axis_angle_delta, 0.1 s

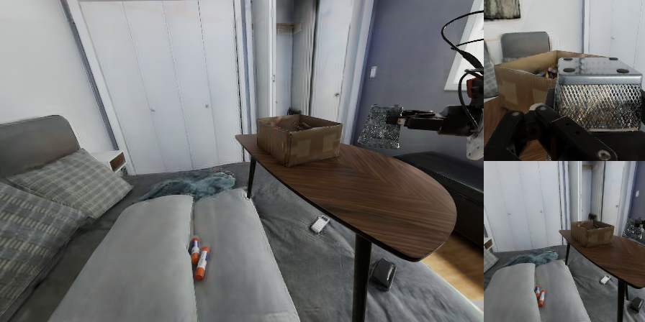R 522 -124 132, 78 62 0, 62 -78 -1, 78. Camera 130 441 257, 87 -27 -41, -31 -95 -4

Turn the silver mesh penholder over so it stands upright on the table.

position: -0.1 0.0 0.1; rotation: -0.65 -0.75 0.11 0.9; gripper: 5.0
